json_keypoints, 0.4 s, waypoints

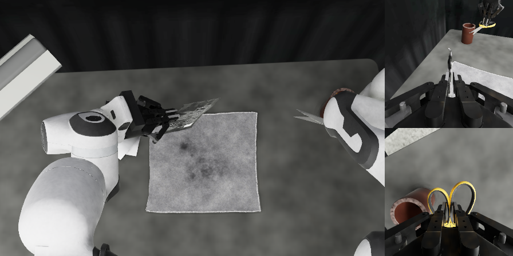R 511 -390 153, -1 1 -100, -91 41 1, 11. L 546 86 206, 30 -81 -50, -94 -35 0, 6. Camera 152 49 1268, 32 -1 -95, -4 -100 0
{"right": {"points": [511.9, -391.0, 272.9, 525.6, -396.4, 152.8, 496.8, -383.6, 153.1]}, "left": {"points": [509.5, 183.4, 266.7, 533.9, 81.8, 206.3, 557.8, 90.7, 206.3]}}

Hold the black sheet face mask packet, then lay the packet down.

{"right": {"points": [443.9, -362.3, 211.8, 453.0, -366.3, 91.8, 434.5, -358.1, 91.8]}, "left": {"points": [509.5, 183.2, 266.8, 536.5, 82.6, 206.4, 555.2, 89.6, 206.4]}}
